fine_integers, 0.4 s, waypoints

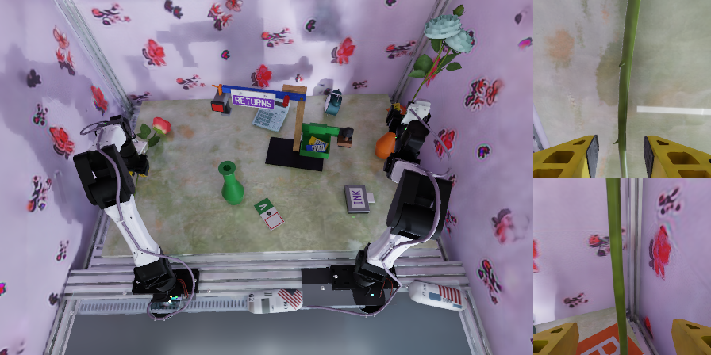R 464 -474 245, 95 -31 0, -31 -95 1, 58. L 383 461 34, -2 13 -99, -5 -99 -13, 30. Camera -188 -22 942, 51 1 -86, -2 -100 -2
46355,-47408,24543,20407,-3124,20452,5849,38300,46129,3423,-30129,735,407,3024

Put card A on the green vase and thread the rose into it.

41509,-45494,26503,20339,-3222,20537,6072,39073,46180,2935,-30300,698,-140,3000
